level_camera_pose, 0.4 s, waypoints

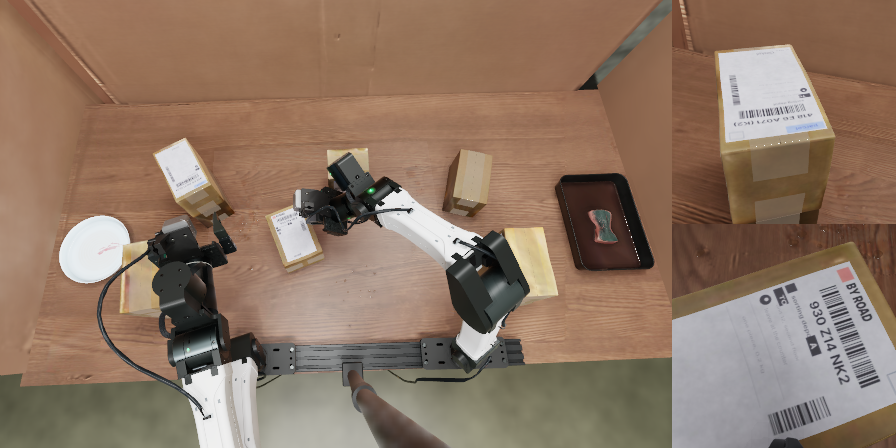R -68 782 272, -70 71 -4, -4 1 100, 0. L -288 638 214, -30 27 92, 95 0 31, 94. Camera 908, -1 95 32, 100 1 0
R483695318430571496496501600000 L428659304470527592595500531094

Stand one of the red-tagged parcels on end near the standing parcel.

R480697317430572497496501600000
